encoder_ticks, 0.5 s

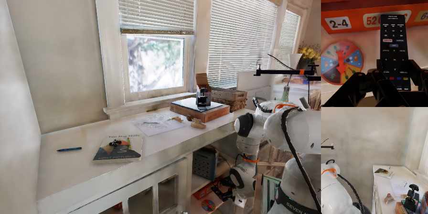R joints -66 97 2 -76 141 148 4, 277 -449 -608, 55 -33 -77, -52 -85 0, 44. Camera 136 528 332, 54 -79 -29, -83 -56 -2
1303,3149,2076,1184,3655,3727,2098,44

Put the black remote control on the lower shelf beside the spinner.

1302,3149,2076,1184,3649,3727,2101,66
